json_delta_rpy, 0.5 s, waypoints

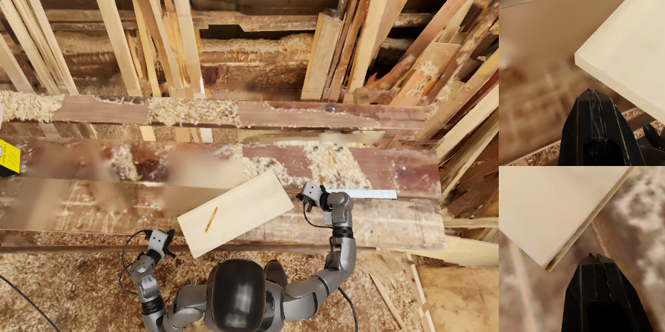R 337 -187 32, 25 69 -68, 93 -36 -2, 0. L 197 262 32, 76 -34 -55, -40 -91 1, 0. Camera 75 -4 1100, 33 0 -94, 2 -100 1

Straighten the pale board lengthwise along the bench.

{"right": {"position": {"x": 9.0, "y": 8.6, "z": 1.2}, "rotation": {"roll": -0.3, "pitch": -0.8, "yaw": 1.7}}, "left": {"position": {"x": -0.1, "y": -0.1, "z": -0.1}, "rotation": {"roll": -0.1, "pitch": 0.1, "yaw": 0.0}}}
